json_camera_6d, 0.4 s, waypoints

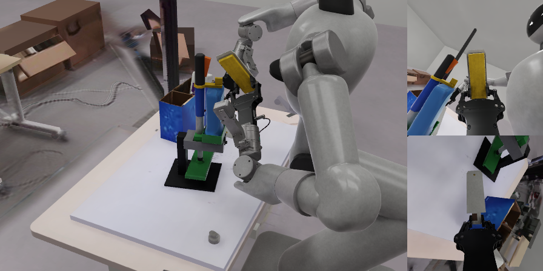R 71 -141 1676, -37 92 16, -84 -25 -49, 26. L 114 -140 1258, -3 -90 43, 81 -27 -51, 44. Camera 935, 0 -84 -54
{"right": {"position": [0.071, -0.141, 1.676], "rotation": [0.407, 0.312, -0.858, -0.837, -0.249, -0.488], "gripper": 0.026}, "left": {"position": [0.114, -0.140, 1.258], "rotation": [-0.580, -0.334, -0.743, 0.814, -0.269, -0.514], "gripper": 0.044}}

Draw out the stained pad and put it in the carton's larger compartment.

{"right": {"position": [0.069, -0.145, 1.677], "rotation": [0.403, 0.314, -0.860, -0.836, -0.256, -0.485], "gripper": 0.001}, "left": {"position": [0.114, -0.141, 1.258], "rotation": [-0.579, -0.335, -0.743, 0.815, -0.265, -0.515], "gripper": 0.000}}
